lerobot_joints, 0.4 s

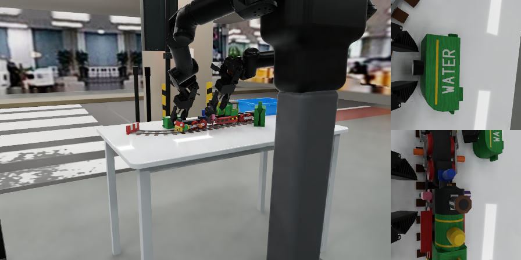R joints 121 -165 -95 -87 -115 17 -73, 489 51 117, 49 3 -87, 8 -100 1, 46. L joints 104 151 63 -63 131 10 35, 617 218 39, 50 7 -86, 14 -99 0, 41. Camera -729 828 344, 86 -46 -23, -47 -88 0
{"right_j1.pos": 121.3, "right_j2.pos": -165.0, "right_j3.pos": -95.1, "right_j4.pos": -87.0, "right_j5.pos": -114.8, "right_j6.pos": 16.5, "right_j7.pos": -72.9, "right_grip.pos": 46, "left_j1.pos": 104.3, "left_j2.pos": 151.2, "left_j3.pos": 63.4, "left_j4.pos": -63.2, "left_j5.pos": 130.7, "left_j6.pos": 10.1, "left_j7.pos": 35.4, "left_grip.pos": 41}

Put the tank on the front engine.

{"right_j1.pos": 121.3, "right_j2.pos": -165.0, "right_j3.pos": -95.1, "right_j4.pos": -87.0, "right_j5.pos": -114.8, "right_j6.pos": 16.5, "right_j7.pos": -72.9, "right_grip.pos": 47, "left_j1.pos": 105.3, "left_j2.pos": 152.9, "left_j3.pos": 63.2, "left_j4.pos": -59.9, "left_j5.pos": 130.7, "left_j6.pos": 10.6, "left_j7.pos": 34.0, "left_grip.pos": 40}
